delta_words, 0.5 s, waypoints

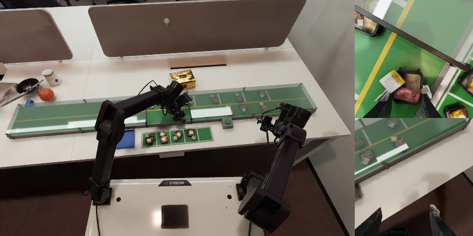R 422 699 404, 27 77 58, 91 0 -41, 57. L 9 820 543, 29 93 20, 55 1 -83, 38. Camera 866, 1 84 54, 100 -1 0

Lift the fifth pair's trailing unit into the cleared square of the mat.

R right 0 ccw 1 open 1 L right 5 tipaway 0 open 18
